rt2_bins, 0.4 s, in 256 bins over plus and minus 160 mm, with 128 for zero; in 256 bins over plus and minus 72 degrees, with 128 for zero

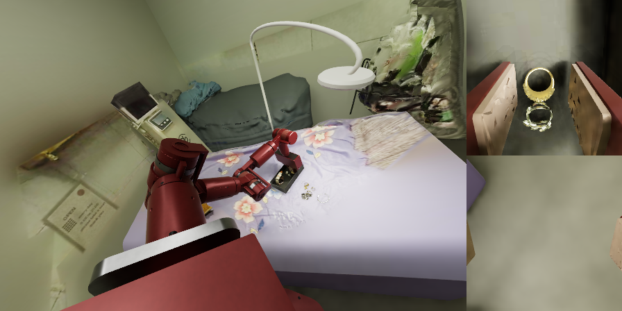R 518 -402 -19, 52 2 -85, 0 -100 -2, 74. L 558 615 36, 11 -7 -99, 22 -97 9, 26. Base. Head 68 56. Camera 232 67 804, 8 78 -63, 85 -37 -36

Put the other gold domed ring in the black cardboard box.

0 128 128 128 128 128 128 0 126 128 145 128 128 126 171 128 128 128 128 128
